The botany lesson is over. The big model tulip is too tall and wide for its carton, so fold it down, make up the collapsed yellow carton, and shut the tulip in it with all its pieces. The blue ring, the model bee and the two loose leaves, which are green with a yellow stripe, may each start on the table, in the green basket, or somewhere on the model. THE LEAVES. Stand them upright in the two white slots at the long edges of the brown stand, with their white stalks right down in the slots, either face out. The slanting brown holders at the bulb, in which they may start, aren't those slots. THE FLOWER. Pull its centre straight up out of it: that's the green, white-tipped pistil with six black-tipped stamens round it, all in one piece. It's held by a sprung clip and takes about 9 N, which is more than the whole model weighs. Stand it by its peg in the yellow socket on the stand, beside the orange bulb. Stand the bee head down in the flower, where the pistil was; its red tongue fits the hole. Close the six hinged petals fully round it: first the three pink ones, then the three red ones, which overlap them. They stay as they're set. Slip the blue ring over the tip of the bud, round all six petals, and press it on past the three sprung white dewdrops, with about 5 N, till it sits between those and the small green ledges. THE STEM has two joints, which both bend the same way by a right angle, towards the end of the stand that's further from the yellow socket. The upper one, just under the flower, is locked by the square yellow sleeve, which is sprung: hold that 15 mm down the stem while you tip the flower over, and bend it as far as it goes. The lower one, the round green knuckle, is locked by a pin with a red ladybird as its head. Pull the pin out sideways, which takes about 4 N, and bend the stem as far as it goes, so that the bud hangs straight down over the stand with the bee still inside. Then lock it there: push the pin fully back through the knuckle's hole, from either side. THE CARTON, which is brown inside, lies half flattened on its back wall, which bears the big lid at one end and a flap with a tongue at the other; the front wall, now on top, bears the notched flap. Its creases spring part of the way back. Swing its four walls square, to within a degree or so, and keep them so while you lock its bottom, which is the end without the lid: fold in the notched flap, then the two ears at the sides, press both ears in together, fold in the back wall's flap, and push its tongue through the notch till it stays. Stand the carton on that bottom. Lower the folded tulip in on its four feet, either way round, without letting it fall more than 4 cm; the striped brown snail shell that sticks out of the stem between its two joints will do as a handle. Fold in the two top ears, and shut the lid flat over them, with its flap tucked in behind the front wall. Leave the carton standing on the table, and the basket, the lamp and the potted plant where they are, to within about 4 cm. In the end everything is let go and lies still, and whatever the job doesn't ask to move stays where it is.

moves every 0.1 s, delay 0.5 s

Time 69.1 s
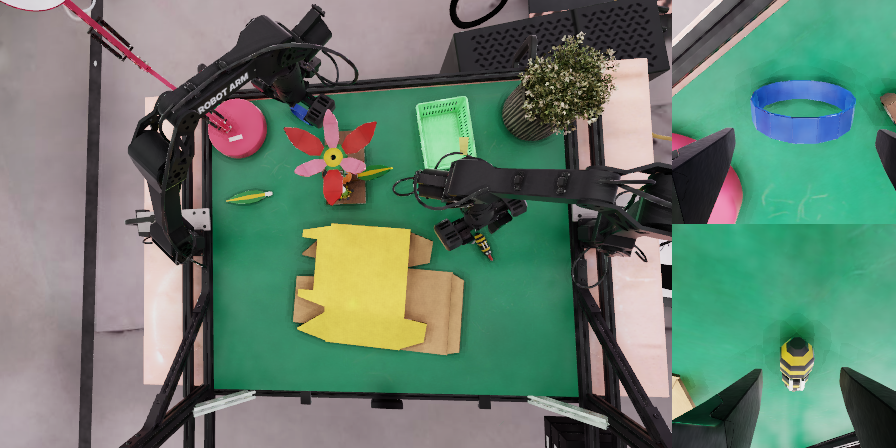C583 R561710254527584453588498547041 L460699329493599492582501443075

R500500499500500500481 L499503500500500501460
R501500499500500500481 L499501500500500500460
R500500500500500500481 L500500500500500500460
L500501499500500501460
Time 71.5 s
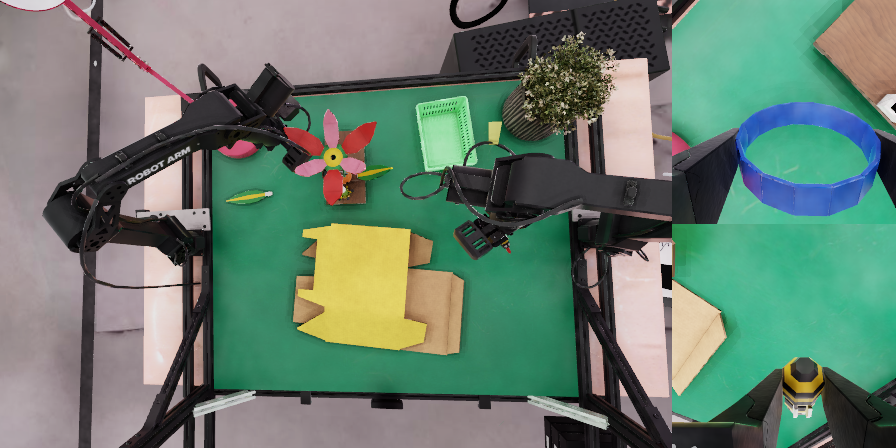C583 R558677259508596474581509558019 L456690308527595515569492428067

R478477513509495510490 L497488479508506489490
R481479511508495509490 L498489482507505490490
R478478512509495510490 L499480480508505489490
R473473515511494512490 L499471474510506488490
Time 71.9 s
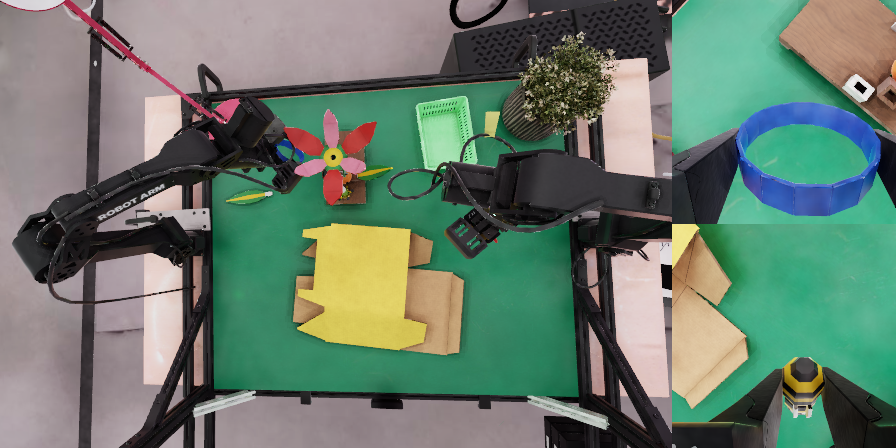C583 R550669263497599485576512564019 L456688300540589522562491422067

R469468517512493514490 L500458474510506487490
R469468518513493514490 L501450478509506488490
R469469517513493513490 L503444480508506489490
R469468517512493514490 L503444480508506489490
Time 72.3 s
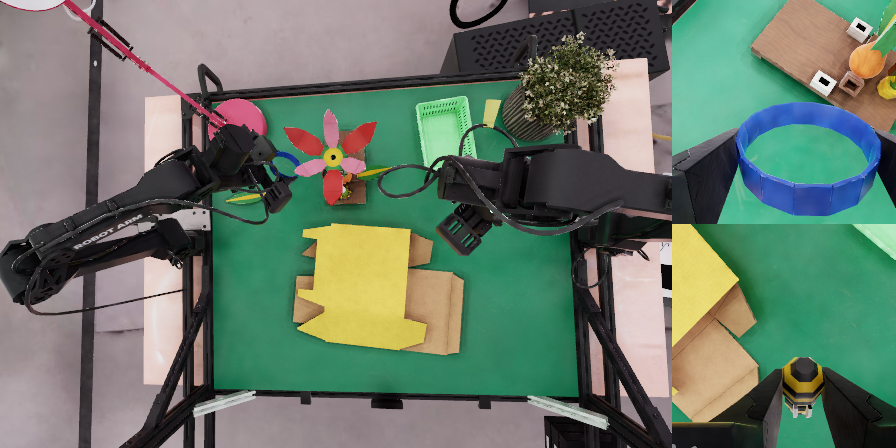C583 R540659268483598496569515571019 L455681291556578528553492416067

R469468517512493514490 L503443480508505489490
R469468517512493514490 L502444480508505489490
R471471516512494513490 L501465488505503493490
R474473514511494512490 L500488497
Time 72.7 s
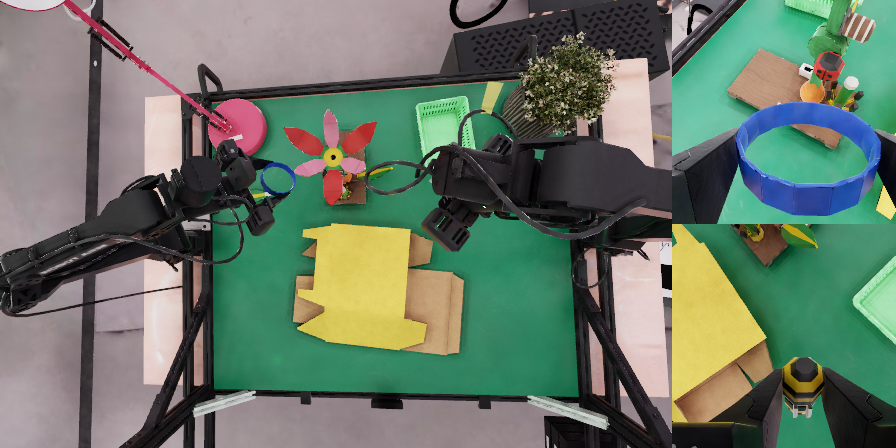C583 R529648274466594508560515579019 L456664283569566531545495411067

R480480511508496509490
R480480511508496509490
R477477512509495510490
R481479511508496509490
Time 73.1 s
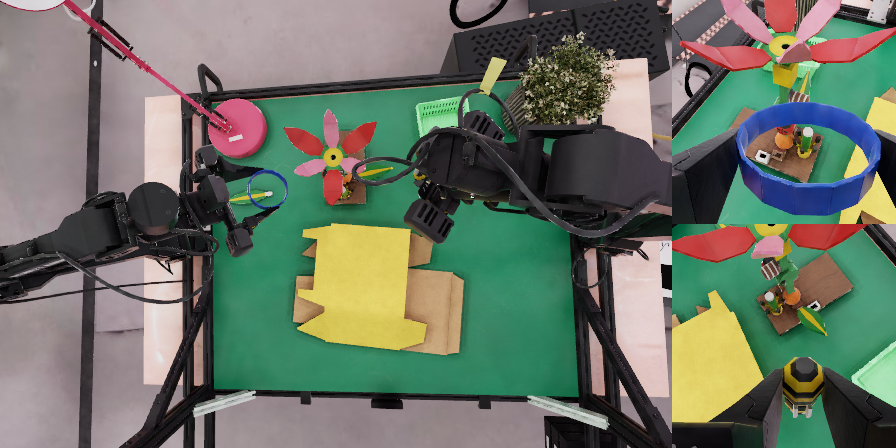C583 R515635281446582518548512587019 L458644276579552532539499408067

R479481511508495508490
R475481512508495509490
R476482511508496509490
R473495509505497506490
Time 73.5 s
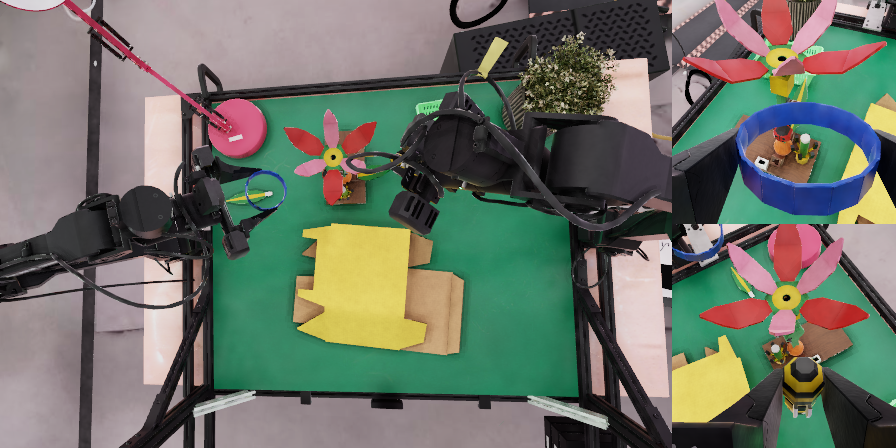C583 R506627285434571523540508591019 L458644276579552533539499408067

R470507508503498504490
R466515508502498502490
R480509505
R490513503
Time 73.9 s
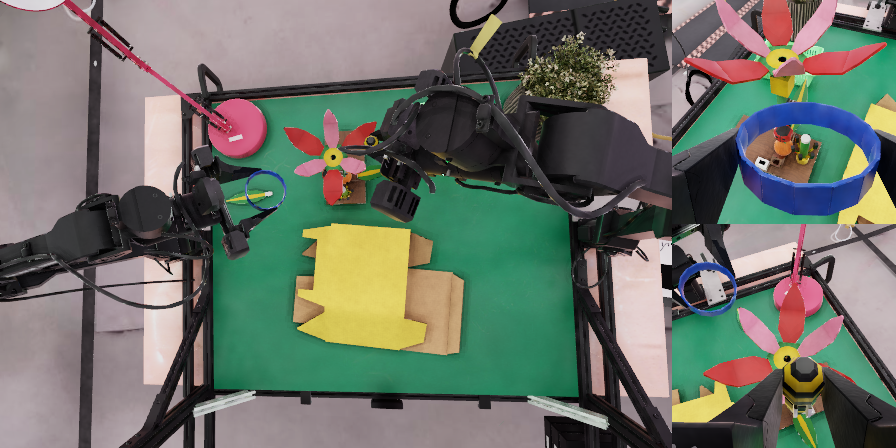C583 R497621289425561526534503594019 L458644276579552533539499408067

R493517501
R492521501
R495513501
R498510500
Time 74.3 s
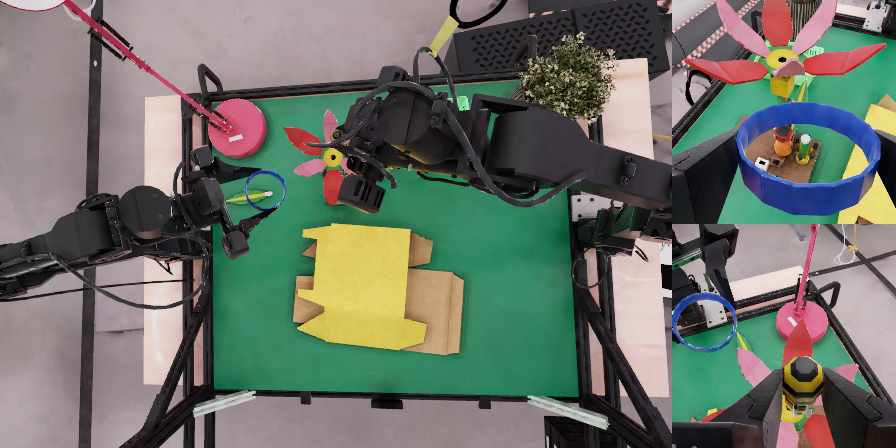C583 R486626292423559526533502594019 L458644276579552533539499408067

R500510501
R500510500
R500508501
R500505500
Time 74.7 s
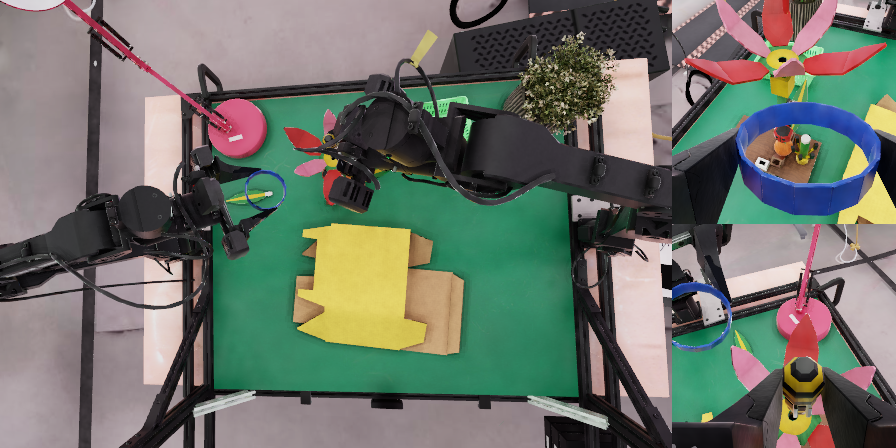C583 R484632292423559525533502595019 L458644276579552533539499408067

R500505500
R500504500
R500504500
R500505501
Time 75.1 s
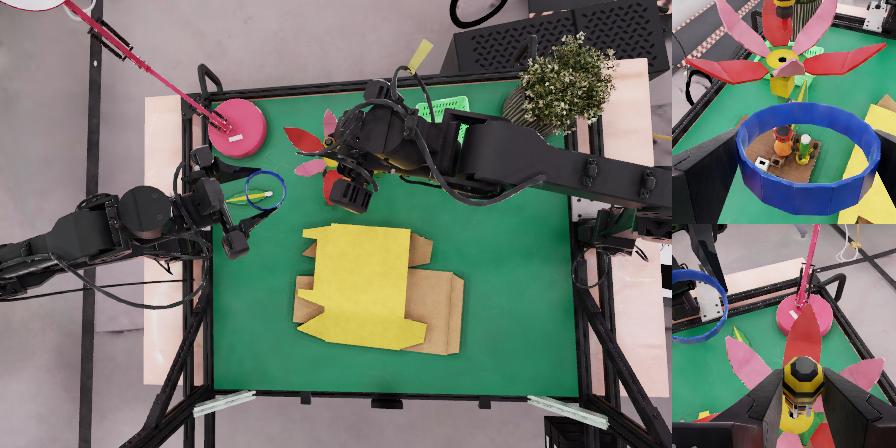C583 R484636292423559525533502595019 L458644276579552533539499408067

R500503501
hold
hold
hold
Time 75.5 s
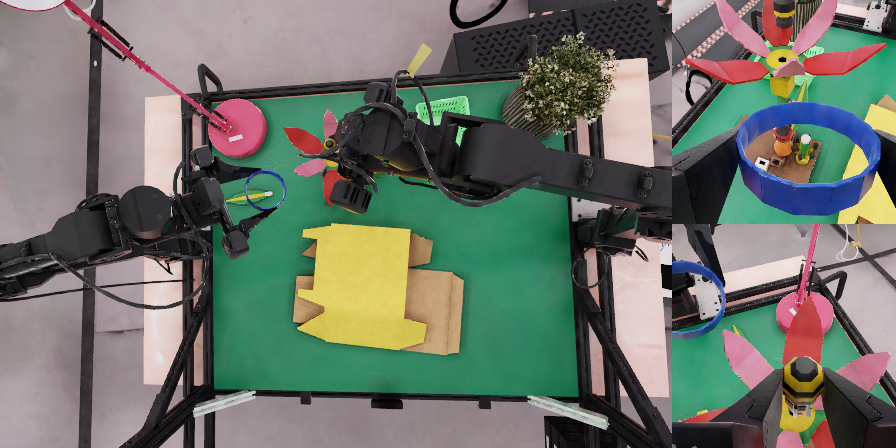C583 R484638292423559525533502595019 L458644276579552533539499408067

hold
hold
hold
hold
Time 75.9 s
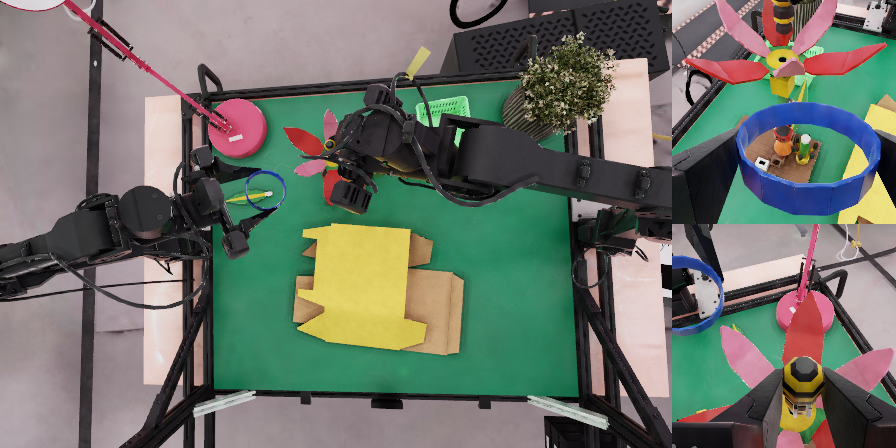C583 R484639292423558525533502595019 L458644276579552533539499408067

R498504500501501500490
R495505499502501501490
R495509500
R498510500
R500508500
R500505501
R500504500
R500506499
R500503500
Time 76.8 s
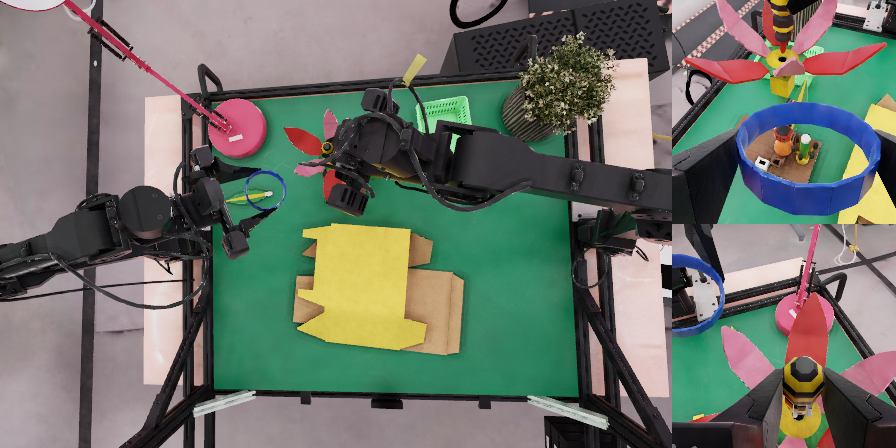C583 R482642292423558527533500594019 L458644276579552533539499408067

R499502500
R499503500
R500505500
R500506500
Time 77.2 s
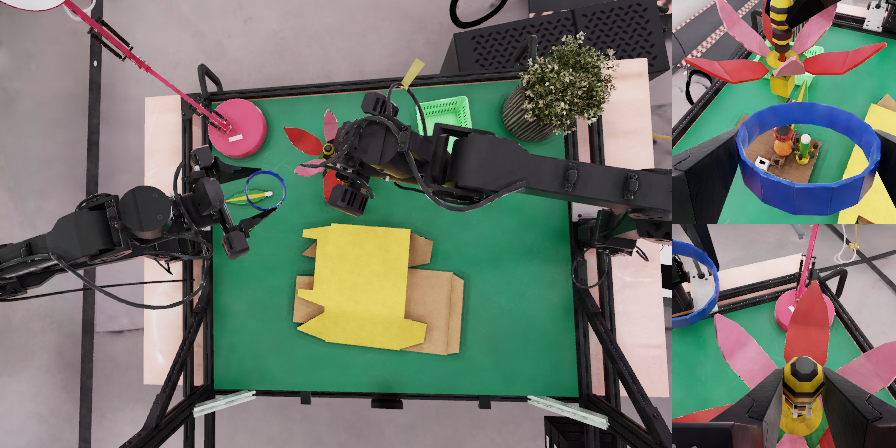C583 R482644292423557527533500594019 L458644276579553533539499408067

R500503500
hold
hold
hold
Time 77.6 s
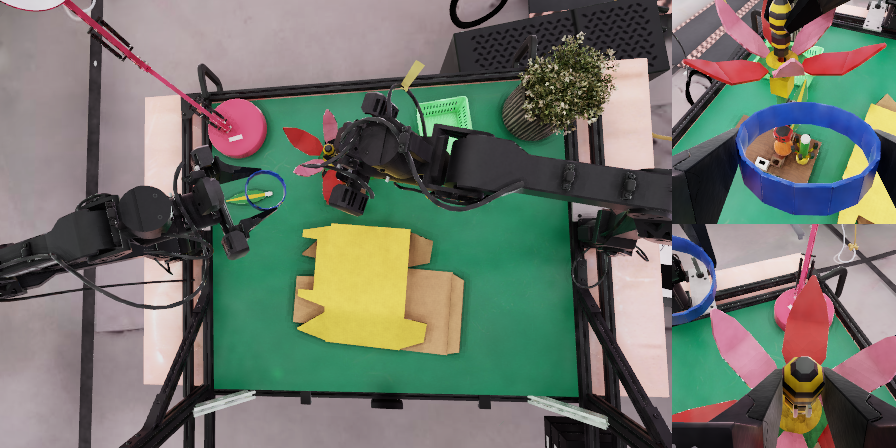C583 R482645292423557527533500594019 L458644276579552533539499408067

hold
hold
hold
hold
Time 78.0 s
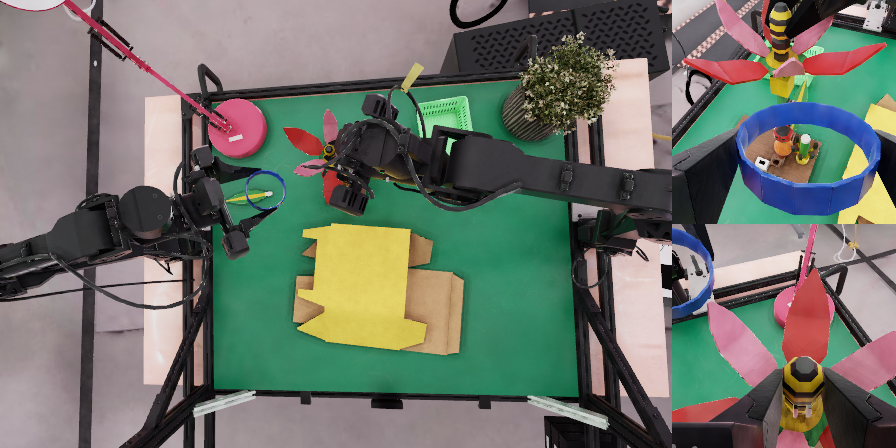C583 R482646292423557527533500594020 L458644276579552533539499408067

hold
R500500500500500500519
R500500500500500500519
R500500500500500500517
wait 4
R517485494
R533471488
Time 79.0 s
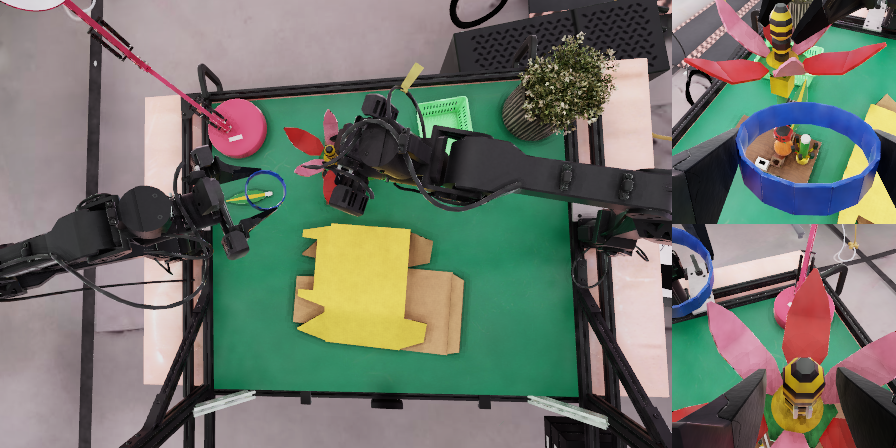C583 R482646292423557527533500594037 L458644276579552533539499408067

R534462485501502503485
R525466486502505504485
R522489485503508507476
R522508484504510509484
R518516486504508508491
R511516492502505505491
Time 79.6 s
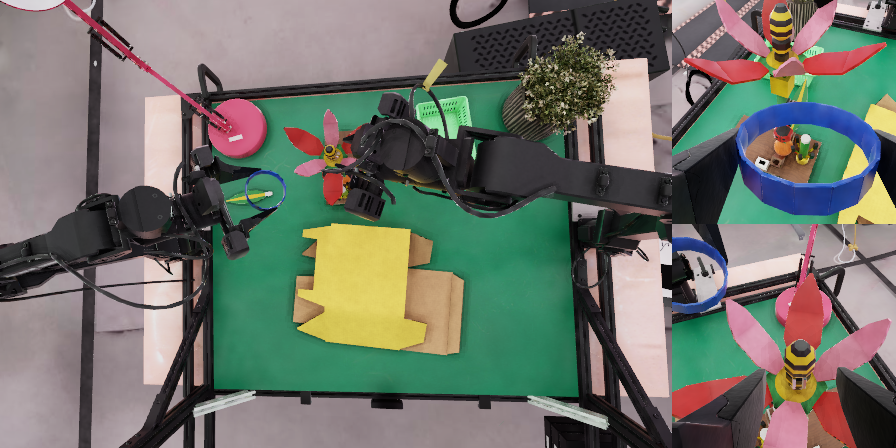C583 R492636288422556528534500594033 L458644276579552533539499408067

R507516496501503504492
R504517497501502502500
R503513497
R503509498500501501500
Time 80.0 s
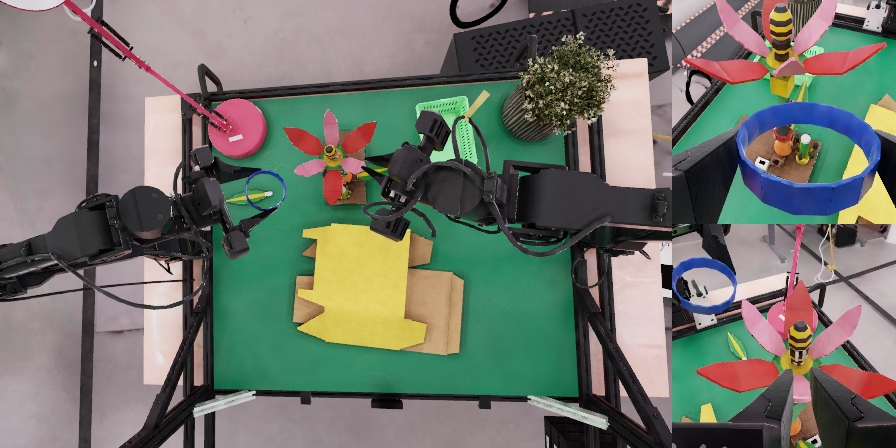C583 R500636282421546540544499590008 L458644276579552533539499408067

R503508499500501501500
R502507498
R501506499500501501500
R501504499
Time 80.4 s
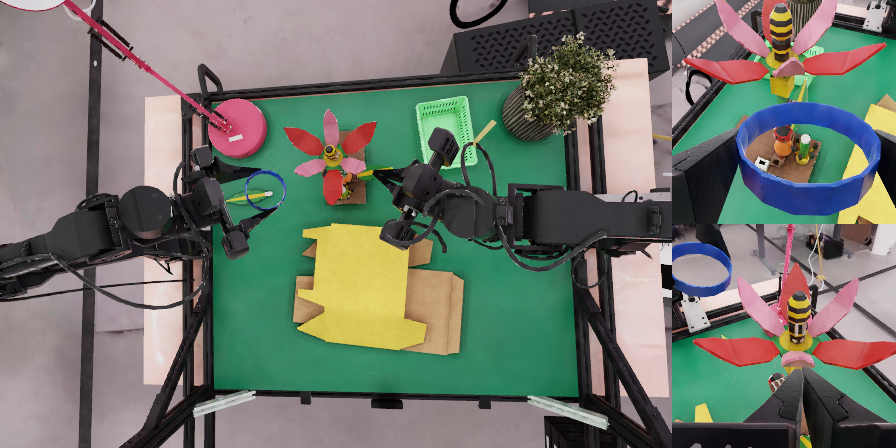C583 R502641281420542542547499589000 L458644276579552533539499408067

R501504500
R501504499501501501500
R501503498
R501502499
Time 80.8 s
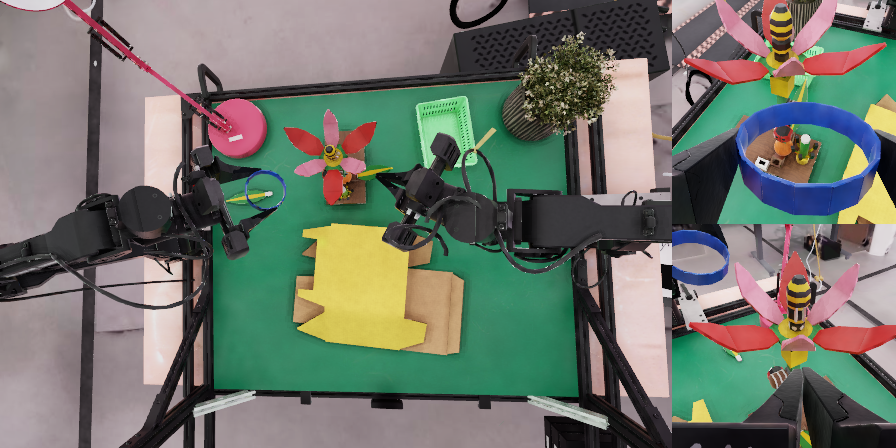C583 R503644280420541543548500588000 L458644276579552533539499408067

hold
hold
hold
R489500508499500499500 L512501506
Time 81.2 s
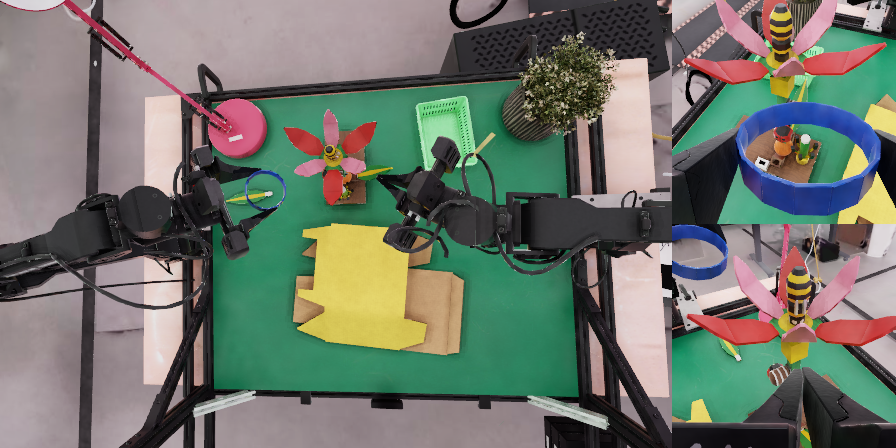C583 R503646280420540545549500587000 L458644276579552533539499408067

R478501515498500499500 L525501511501500501490
R475499517 L528499514
R477496513 L525497513
R480495512 L521494513
R480496512 L520494512
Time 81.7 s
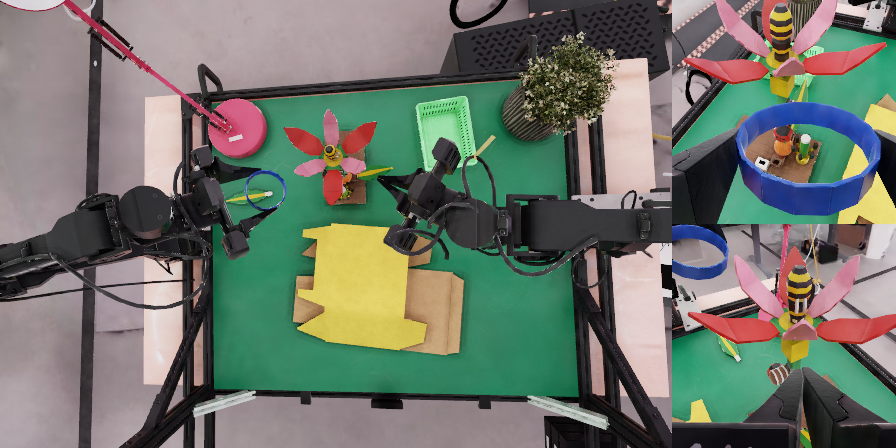C583 R501646282420540545549500587000 L460644277579552533540499408067

R485498509 L516497509
R489499506 L511497507
R505493504500495498500 L506498503
R518487504499490496500 L502499501
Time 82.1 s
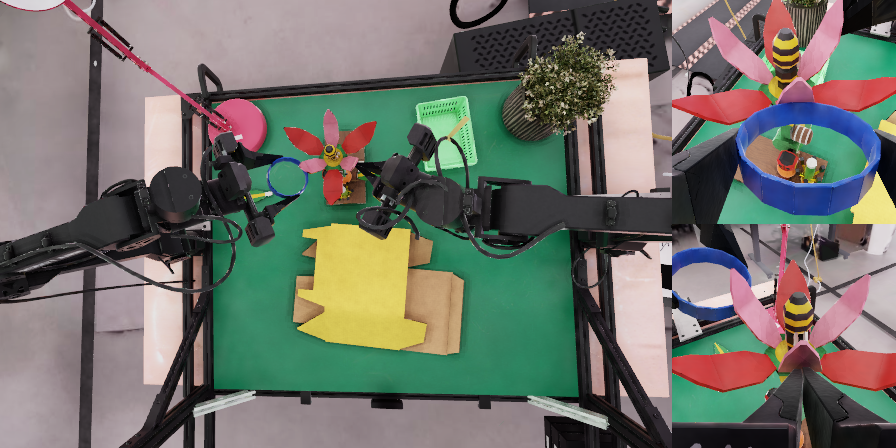C583 R492644287420541544549502587000 L470644283578553533540500408067

R516488513498484495500
R507489521498481495500
R497495526499484495500 L487502492
R490497526500488497500 L475504485
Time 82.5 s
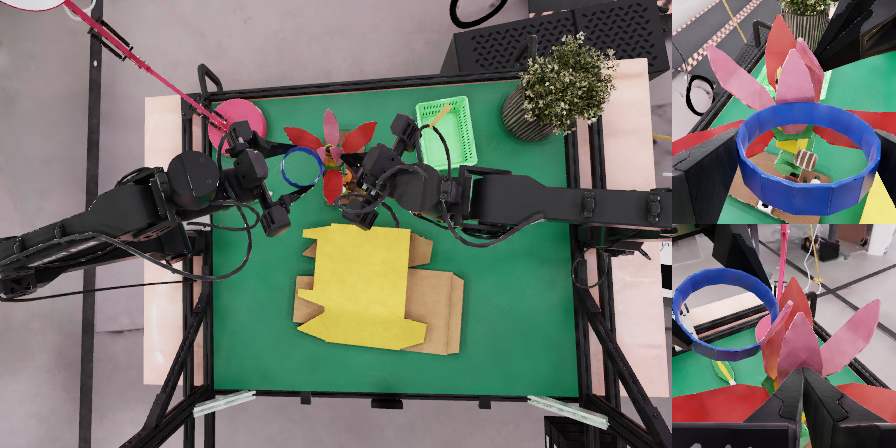C583 R489644290420542543548501588000 L474643285578553533540500408067

R486499528500490497500 L468504481
R491499520500493498500 L478503488
R489499521500493499500 L494504484500496499490
R484500526500493499500 L504505478500492499490
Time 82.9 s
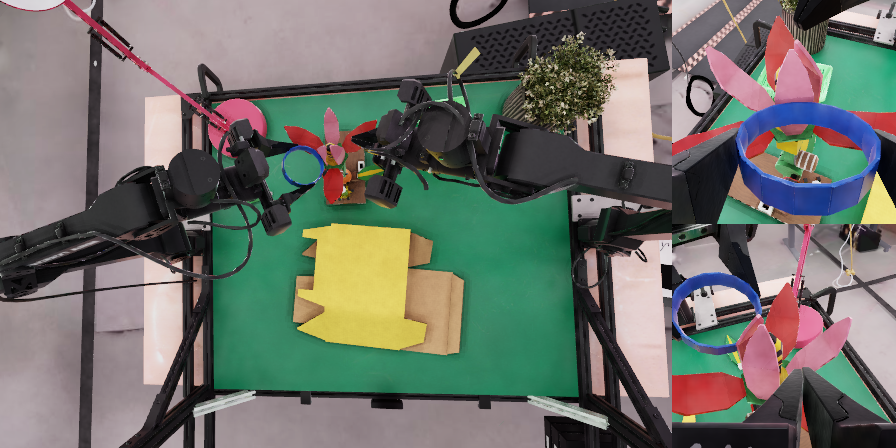C583 R493639297416549523527501596000 L473643284578553533539500408067

R481500532500493498500 L507506472500491498490
R488500520500495499500 L504503483500494499490
R493508505 L513504485500493499490
R495518497500498500500 L523503482501491499490
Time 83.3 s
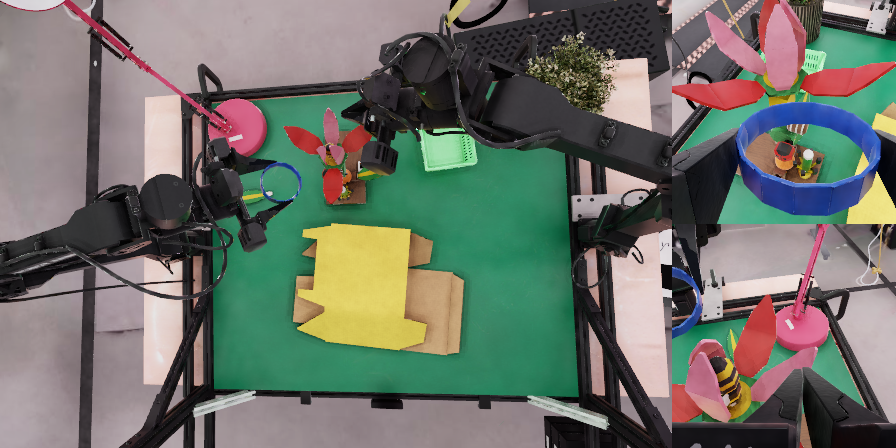C583 R488639306415551514517501599000 L465645277578553534540500408067

R495524496 L528504478501489498490
R496515498 L519502486501492498490
R498506491 L520502486501492498490
R500499485 L525502483501490498490
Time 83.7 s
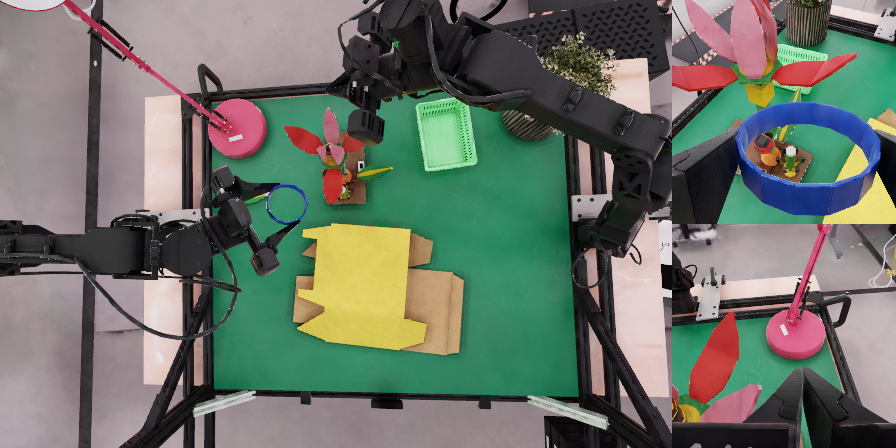C583 R483641314415552507510502600000 L469647268574551544551501414067

R500499479 L530504478501489498490
R500500486 L519503486500493499490
R500500484 L509500510500496499490
R500500478 L505497529
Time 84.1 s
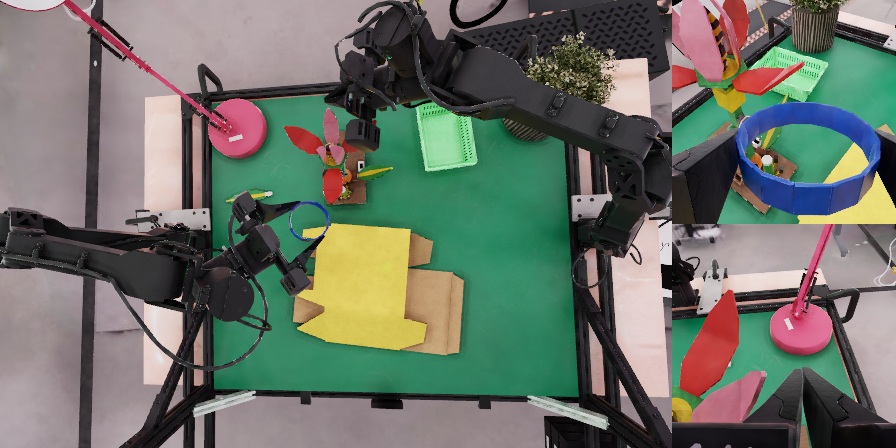C583 R482646313415552506508502600000 L477648262570549553559502419067

R499501483 L504498523
R499499489 L500494519
R500500491 L499491522
R500501494 L500489526
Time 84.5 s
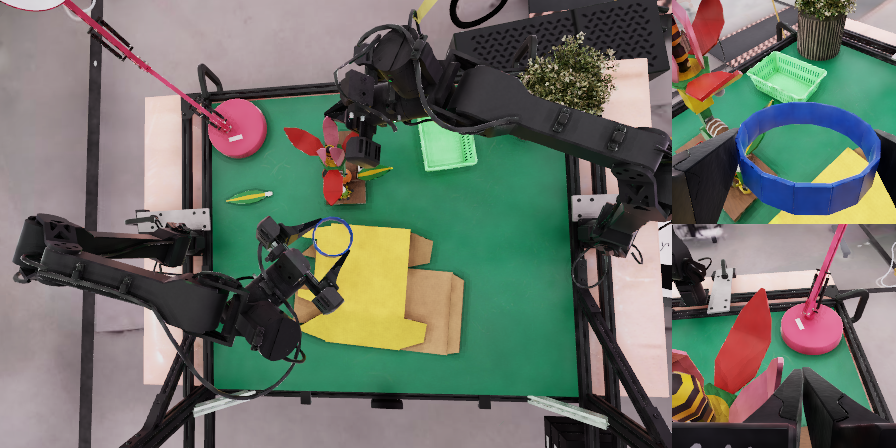C583 R482645306415552506508502600000 L485649258565547560568501426067

L500488525
L500492519
L500497515
L489498498500504501490
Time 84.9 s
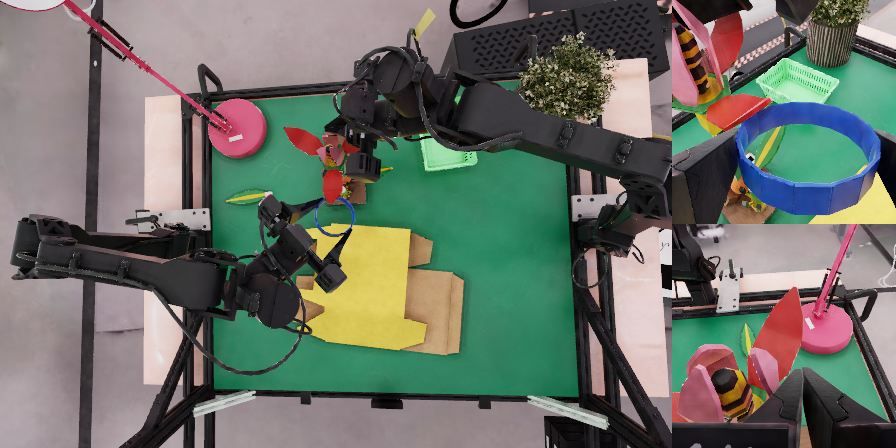C583 R482645300415552507508501600000 L486647270565547560568500427067

L477499486500509502490
L469501492499513502490
L467503504499514502490
L472503508499512502490
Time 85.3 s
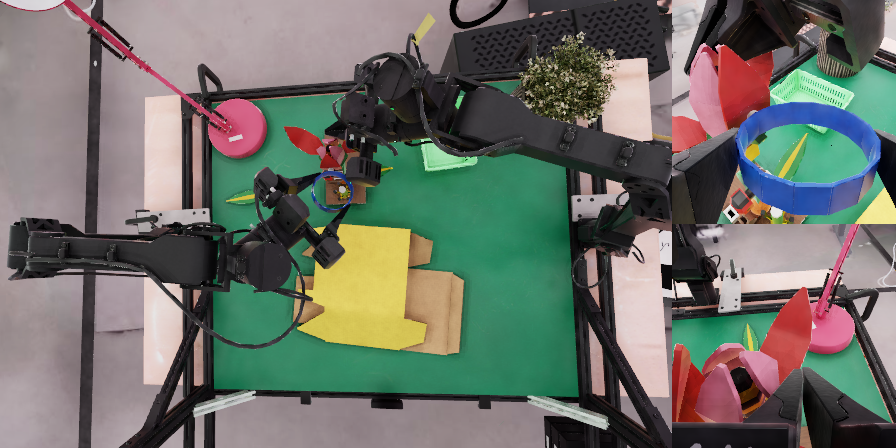C583 R482645300415552507509501600000 L486644276565547560568500427067

R501499515 L475503509500510502490
R501499530 L474503512499511502490
R501497538 L473503514500511502490
R500498525 L482502509500508501490
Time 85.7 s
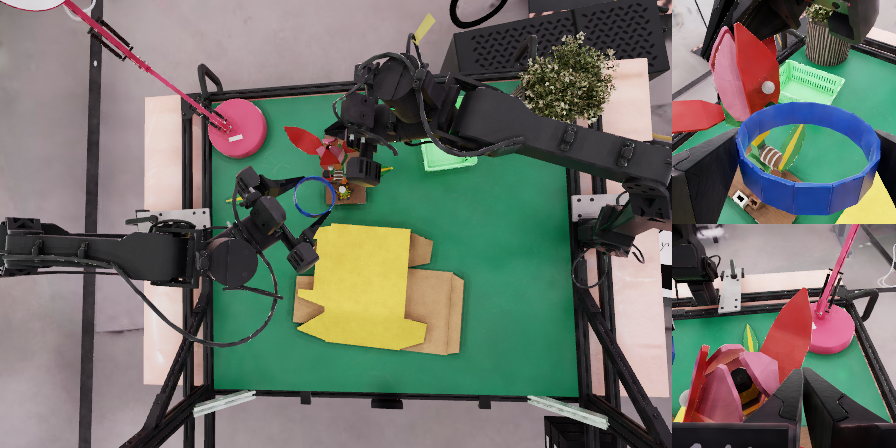C583 R482645300415552507509501600000 L475644274572550549556500417067

R513501512500498501500 L488503517500504500490
R526503508500497503500 L489504528500503499490
R531503508501497504500 L488505533500503499490
R532504500501497504500 L490506533
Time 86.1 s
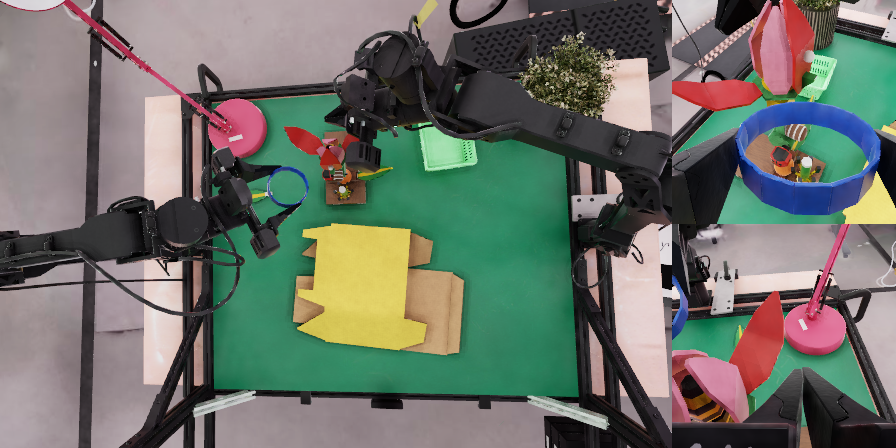C583 R482645310415552507509502600000 L464645279577552536542500409067

R534504492501497504500 L492505532500502499490
R536503489501496505500 L493506533
R523503493500498503500 L495502521
R517510490500498503500 L499503523501501499490
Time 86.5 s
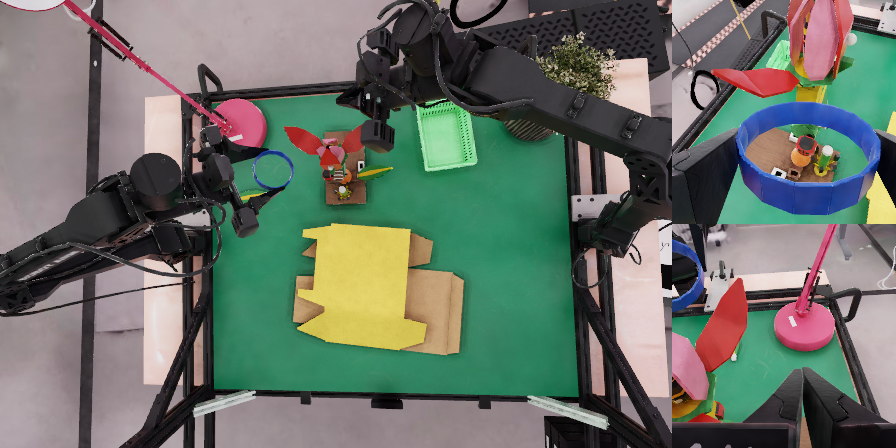C583 R490645314413549504506502600000 L459647288579552533539499408067

R516515484500497503500 L502504531501502498490
R513513487500498503500 L502503525
R493503487 L511497504
R476495485 L522493489
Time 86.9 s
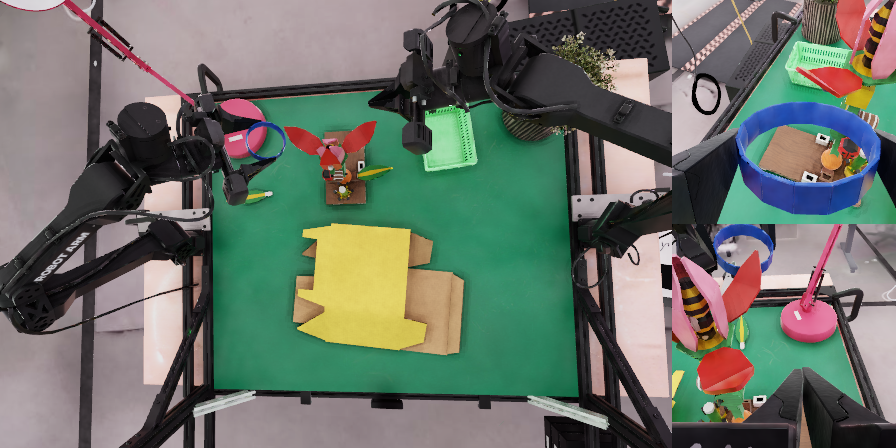C583 R502646311410544500501502600000 L456649300580551531538498407067

R480495488 L516494491
R484494491 L514494492
R482491490 L517491490
R478489487 L521489487
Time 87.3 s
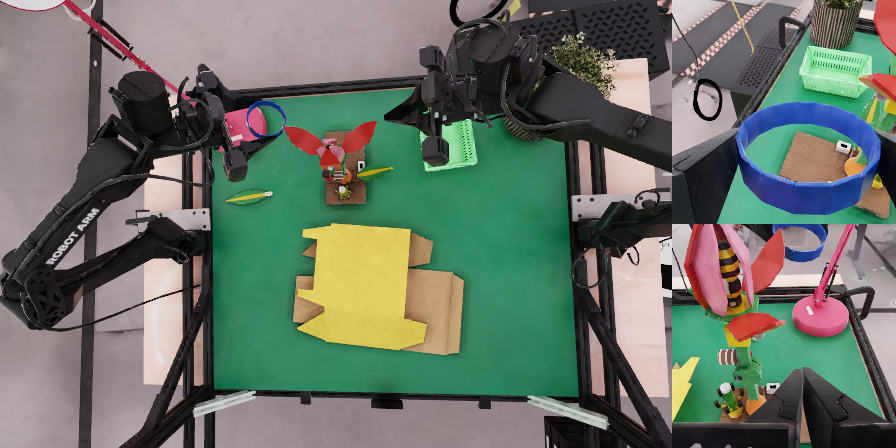C583 R505650305409541498499502600000 L457650307581550530536498407067

R479490488 L519489489
R484493490 L515493492
R488496492 L511497494
R506507503500500501514 L500493496501499498490
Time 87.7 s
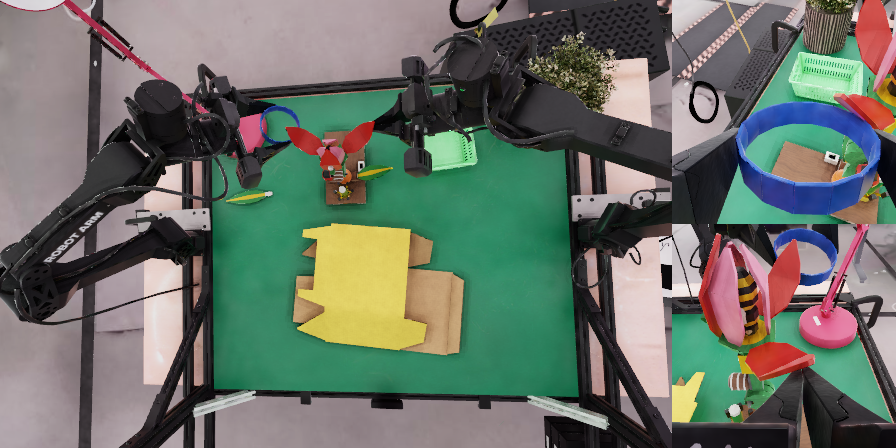C583 R497647300409541499499502600000 L465647303581550530536498407067

R523513510500500503508 L492484497502498495490
R526514512500500503506 L489485498502498494490
R515519499500500509516 L495486492503498492490
R506527488501500514518 L501486484504498489490
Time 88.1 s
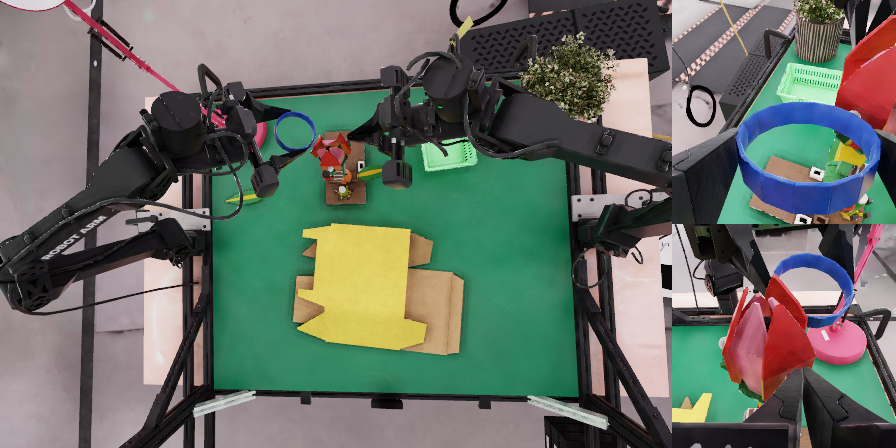C583 R490644296409541499499501600000 L471645300581550531536499407067

R501522488501500512512 L502488486504498491490
R501520490500500510521 L502489488503497492490
R501518490500500510519 L502490488503497493490
R501519490500500510512 L502491488503498493490
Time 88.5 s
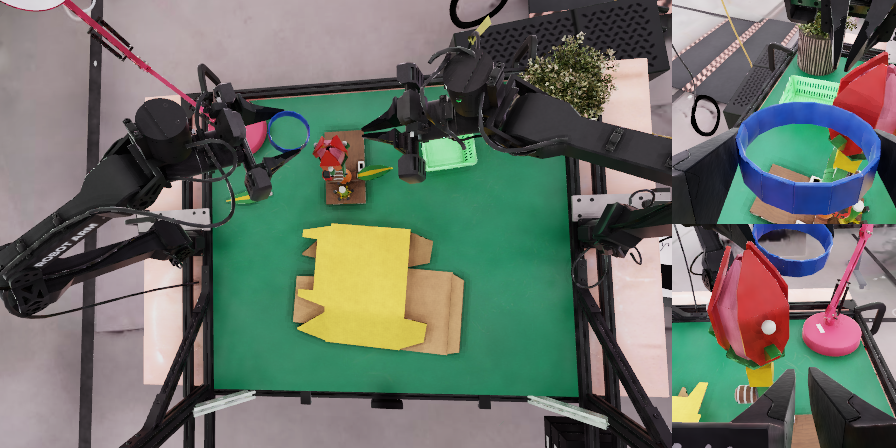C583 R498651298405533499499501600018 L469639297585541534538499408067

R501516492500500507500 L501493491502498494490
R500509497500500504500 L500495495501499496490
R501504499 L500495495501499496490
L500494494502499496490
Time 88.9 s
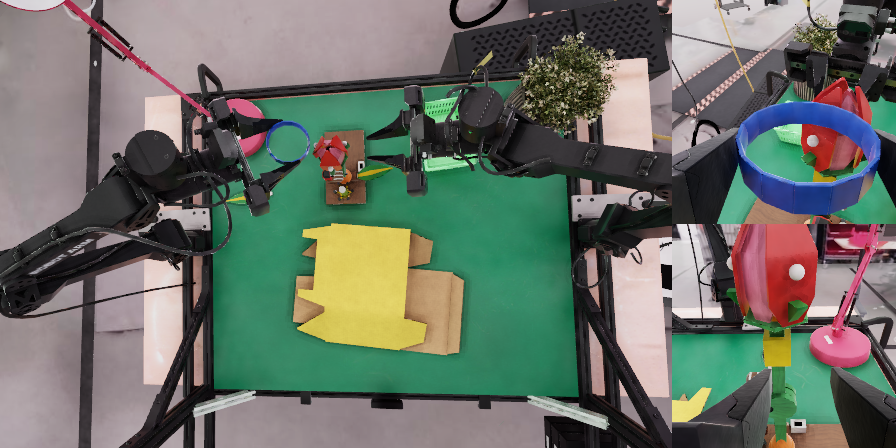C583 R499659294402519499499502600042 L470635292587530539541499409067

L501494493502499496490
L501495495502499497490
L501496496501499497490
L500497496501499497490
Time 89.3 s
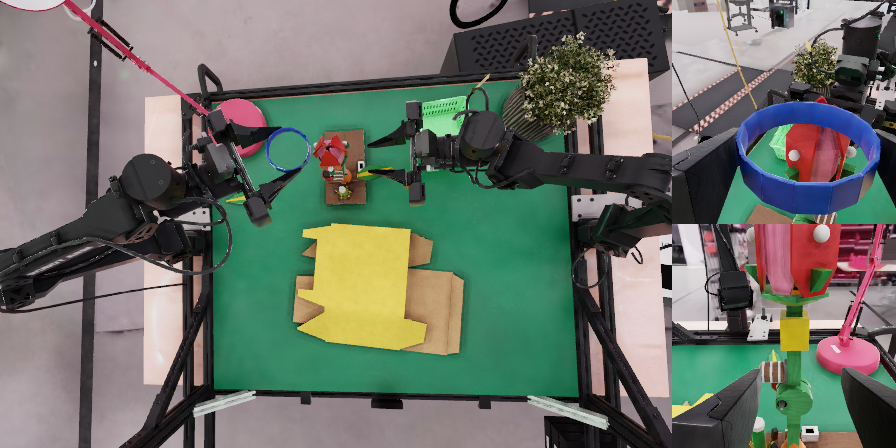C583 R499663292401513498499502600043 L471632289588523541542499409067

L500497496
L500497496501499498490
L500497497501499498490
L500498499
